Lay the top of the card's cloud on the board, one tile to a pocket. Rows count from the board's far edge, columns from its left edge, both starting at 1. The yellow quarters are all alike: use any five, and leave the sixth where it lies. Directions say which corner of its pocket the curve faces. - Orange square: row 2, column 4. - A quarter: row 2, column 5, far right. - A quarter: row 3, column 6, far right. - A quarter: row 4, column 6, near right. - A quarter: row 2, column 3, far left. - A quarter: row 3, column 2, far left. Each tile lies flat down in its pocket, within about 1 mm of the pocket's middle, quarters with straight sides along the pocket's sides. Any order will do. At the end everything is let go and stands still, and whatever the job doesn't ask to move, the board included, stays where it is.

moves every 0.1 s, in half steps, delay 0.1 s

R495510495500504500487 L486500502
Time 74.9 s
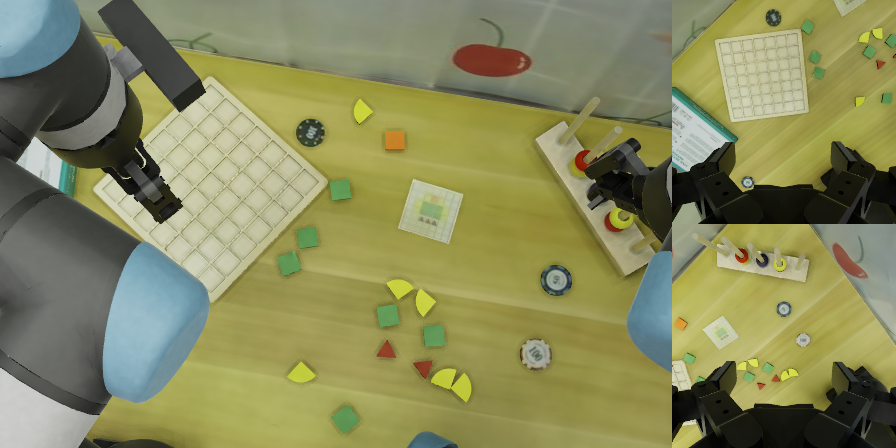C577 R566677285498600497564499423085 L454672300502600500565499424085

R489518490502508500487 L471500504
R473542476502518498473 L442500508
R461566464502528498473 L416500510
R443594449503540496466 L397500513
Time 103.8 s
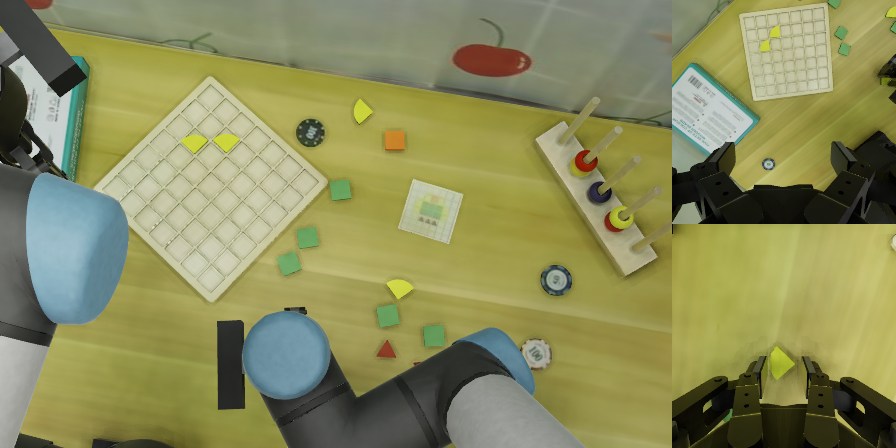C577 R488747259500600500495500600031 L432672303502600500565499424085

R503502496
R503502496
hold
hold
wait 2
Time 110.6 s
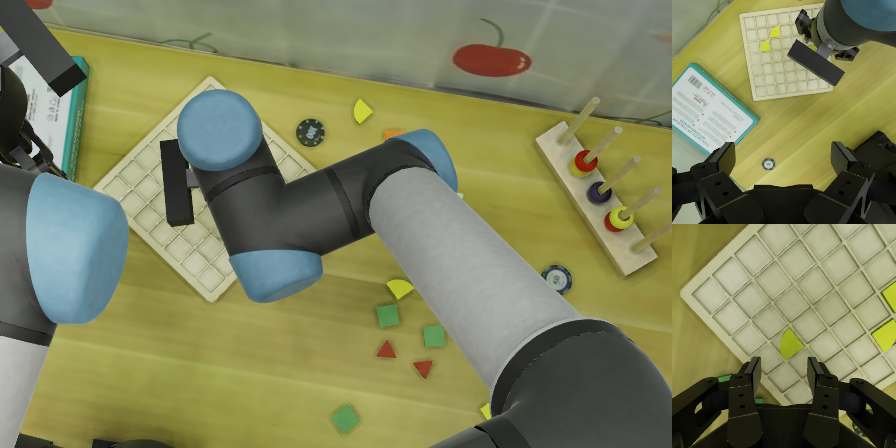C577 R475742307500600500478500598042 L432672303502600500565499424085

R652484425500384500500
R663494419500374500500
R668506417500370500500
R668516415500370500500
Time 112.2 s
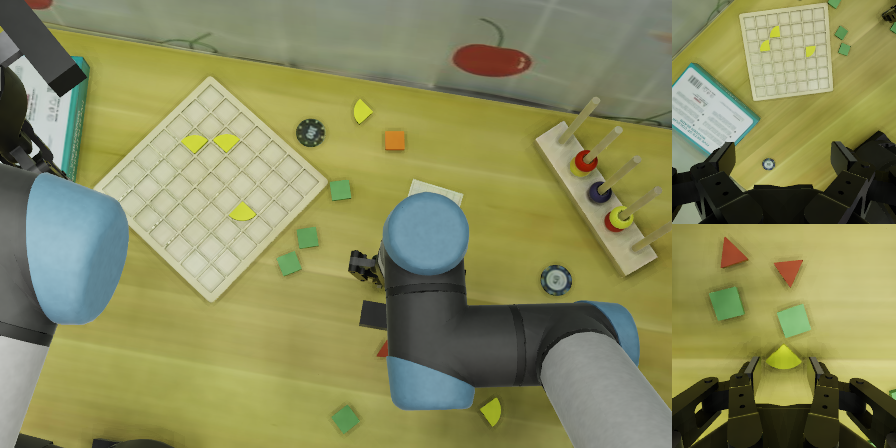C577 R520748286500600500401500516042 L432672303502600500565499424085

R501502496
hold
hold
hold
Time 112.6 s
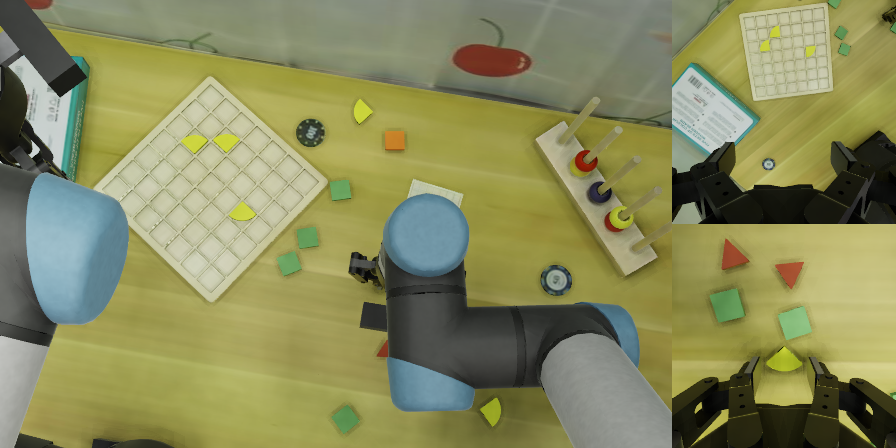C577 R520748286500600500401500516042 L432672303502600500565499424085

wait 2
R500504502
R500508502
R500510502
R500510502
R500508500
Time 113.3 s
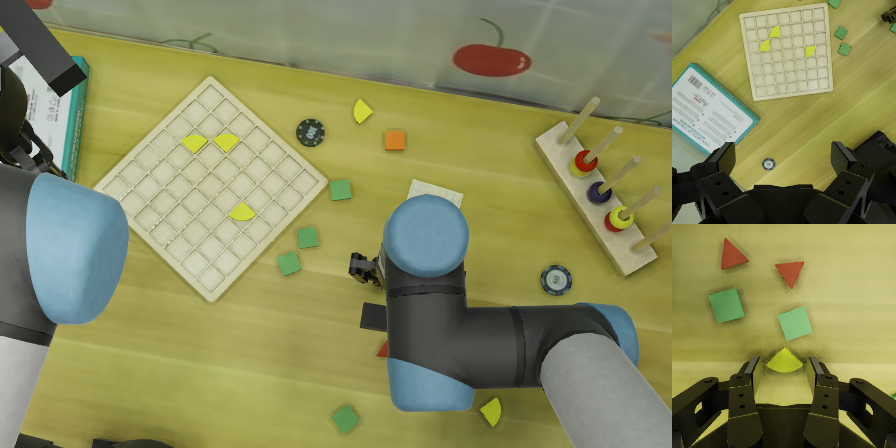C577 R520749286500600500401500516042 L432672303502600500565499424085

R500506500
hold
hold
hold
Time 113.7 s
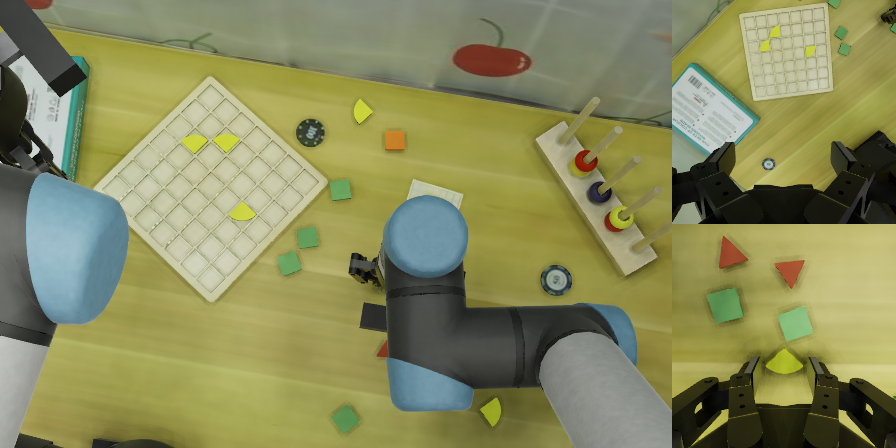C577 R520749286500600500401500516042 L432672303502600500565499424085

hold
R500500500500500500492
R500500500500500500492
R500498500500500500487
R500498500500500500487
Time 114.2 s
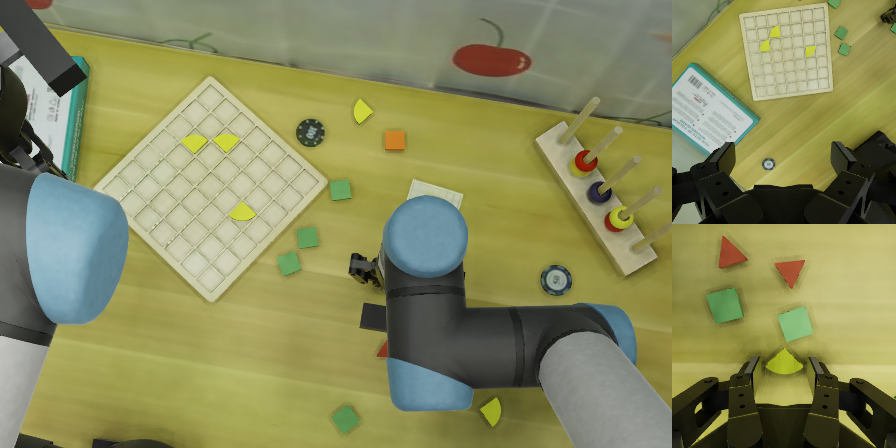C577 R520749286500600500401500516039 L432672303502600500565499424085

R500498500500500500490
R500496500500500500495
R500488500500500500490
R500478502500502500491
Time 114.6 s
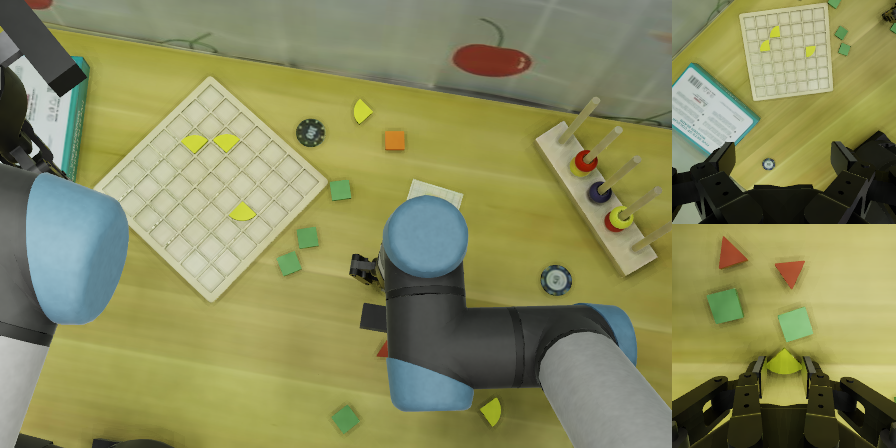C577 R520749286500600500401500516031 L432672303502600500565499424085

R489464508500510500491
R480450515500518500490
R453448532500540500490
R431450545500558500490
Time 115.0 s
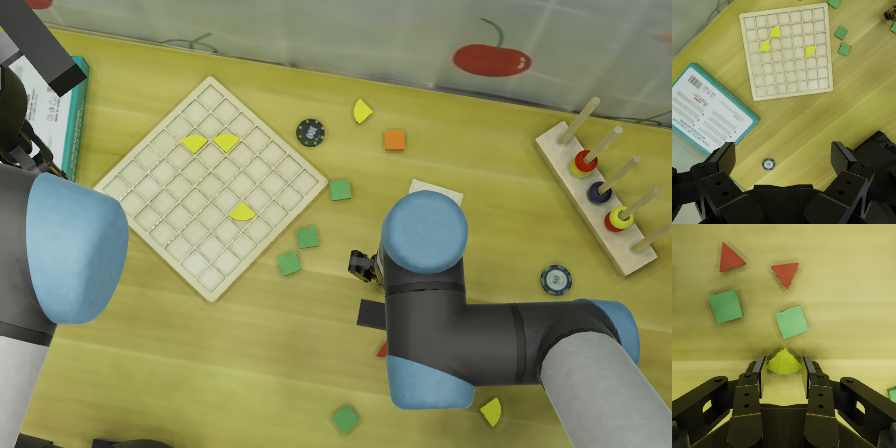C577 R518745287500600499402500521031 L432672303502600500565499424085

R402460563500582500490
R380468574500600500490
R360482585500614500490
R347492591500624500490
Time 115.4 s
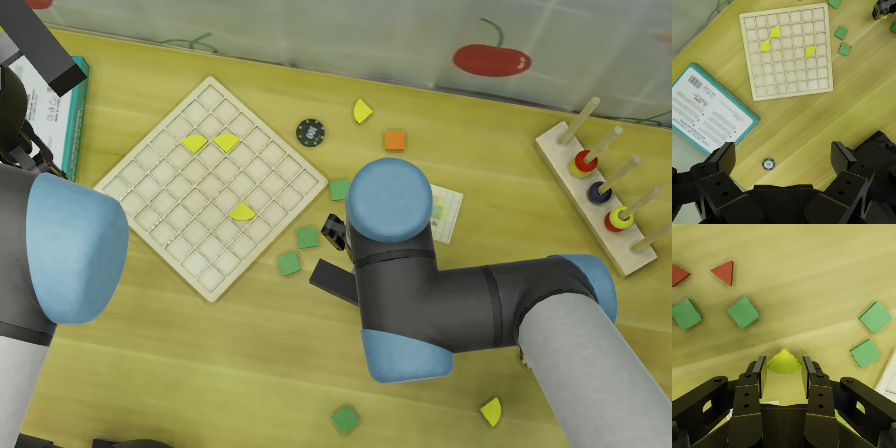C577 R507740294500600499415500553031 L432672303502600500565499424085

R343504592500628500490
R341514594500630500490
R352524586500620500490
R361530579500612500490
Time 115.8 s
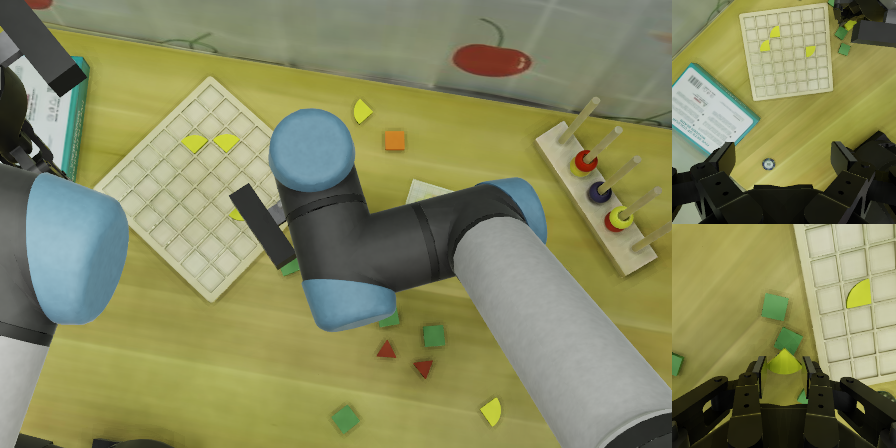C577 R491740304500600499449501586031 L432672303502600500565499424085

R388536565500590500490
R410540550500570500490
R441536534500546500490
R463530521500528500490
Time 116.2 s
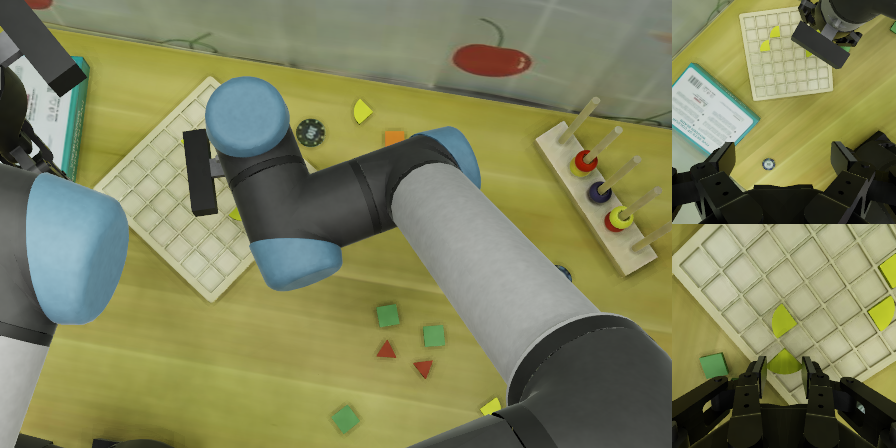C577 R476745313500600499489501599031 L432672303502600500565499424085

R478520511500514500490
R487512506502506500490
R492508503
R493504503
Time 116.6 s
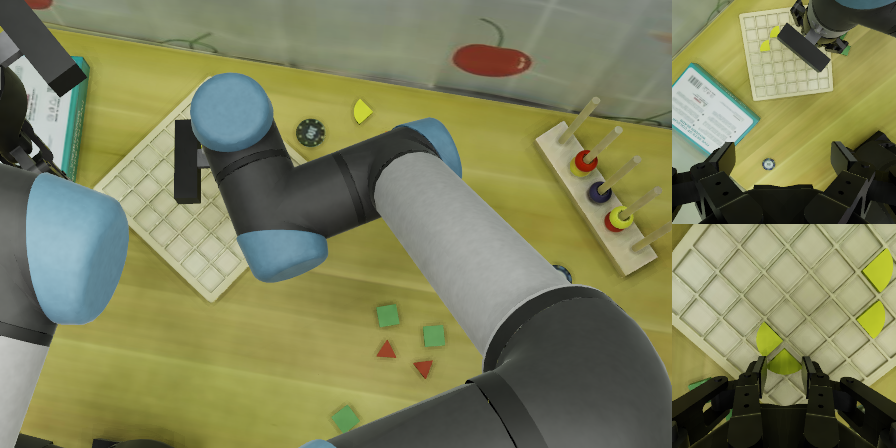C577 R474747314500600499496501600031 L432672303502600500565499424085

R496504501
hold
hold
hold
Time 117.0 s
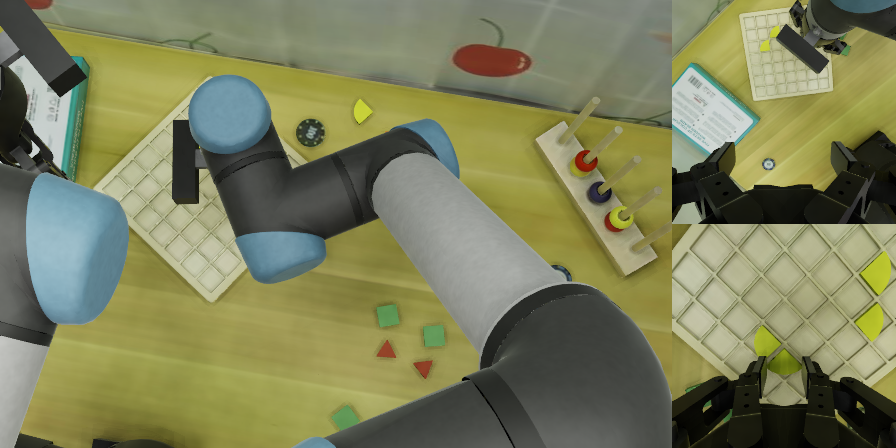C577 R473747314500600500496500600031 L432672303502600500565499424085

hold
hold
hold
R500500500500500500514
R500500500500500500511
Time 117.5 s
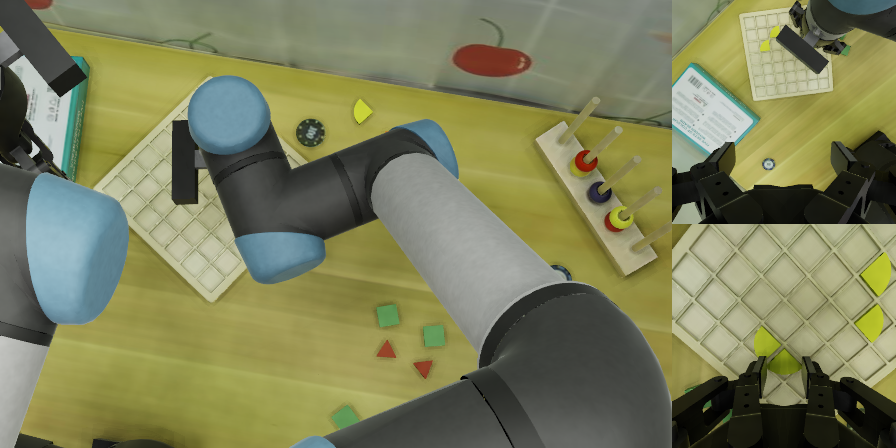C577 R473748314500600500495500600031 L432672303502600500565499424085

R500500500500500500511
R500500500500500500511
R500494500500500500510
R500488500
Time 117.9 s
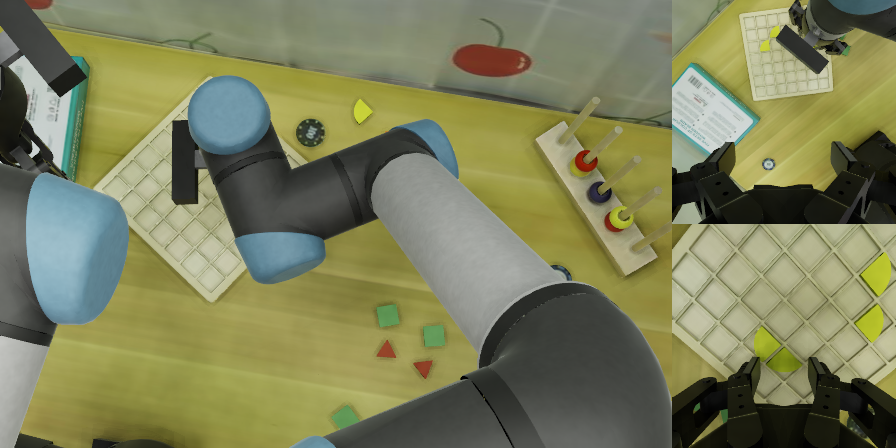C577 R473748314500600500495500600042 L432672303502600500565499424085

R507478495498496500490
R512468490500494500490
R527462478500484502490
R542462464499476504490
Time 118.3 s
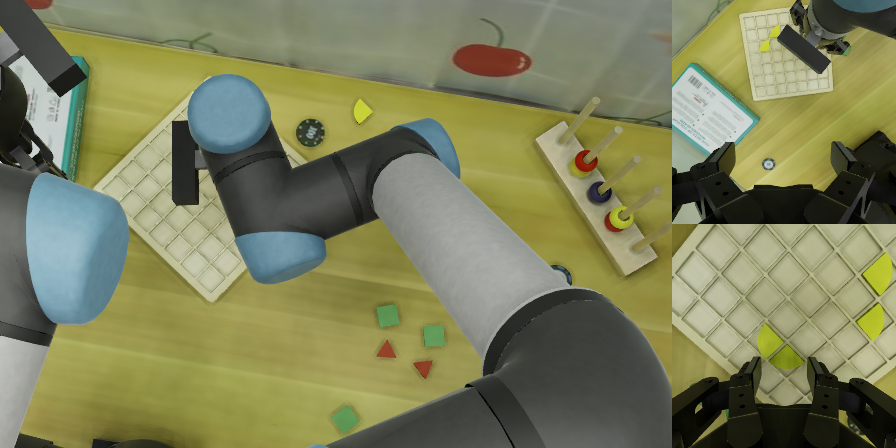C577 R474746313500600500494500600040 L432672303502600500565499424085

R562466446499466506494
R577468430499456506500
R595474415499448508500
R607478402499440508500
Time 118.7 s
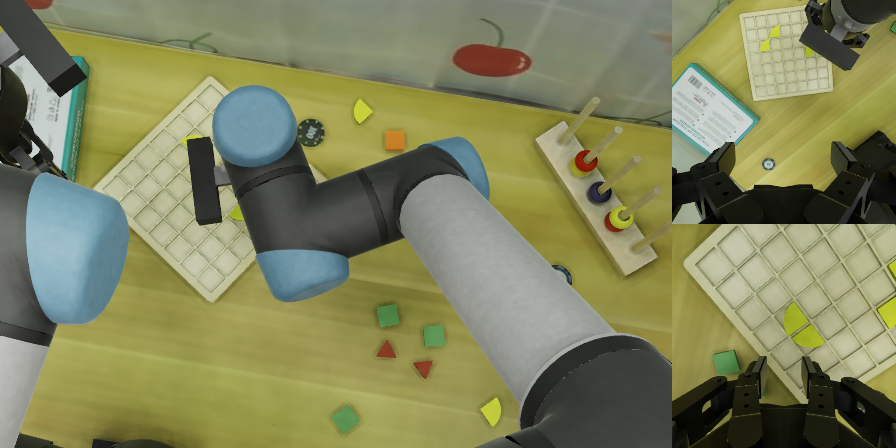C577 R482742306498600499479501598032 L432672303502600500565499424085

R621482392497432510500
R630486383497426510500
R637492374496420512500
R642496369494418511500
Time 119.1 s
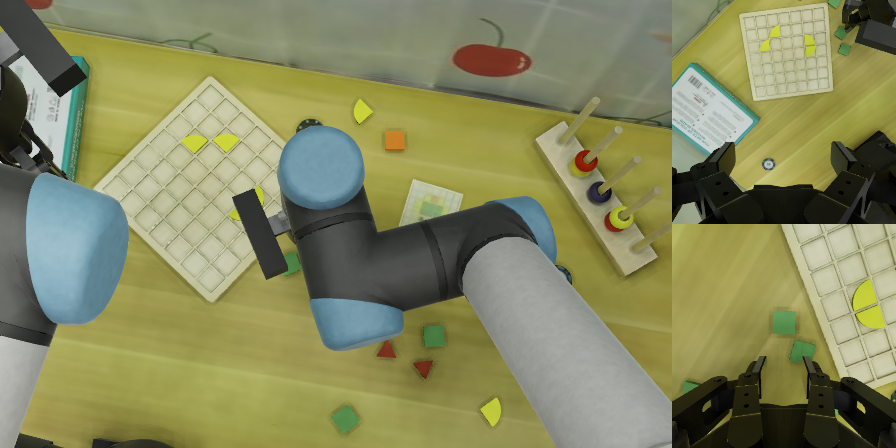C577 R495740295495600497455501589032 L432672303502600500565499424085

R645500363494416511500
R647504362493414509500
R645508361493416509500
R645512363491416507500
